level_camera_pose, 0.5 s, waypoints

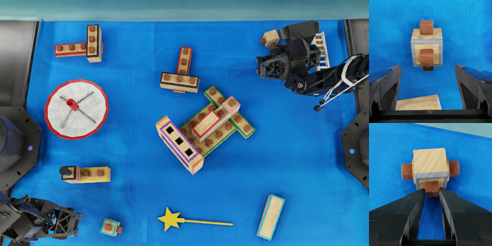R 226 772 446, -18 58 80, 98 -1 22, 13. L -293 740 15, 1 100 0, -99 1 17, 54. Camera 791, -2 95 30, 100 2 0
R556693361482558580598499522013 L427685254501600500401501517054

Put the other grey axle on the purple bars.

R556693361482558580598499522000 L427690254501600500401501516055
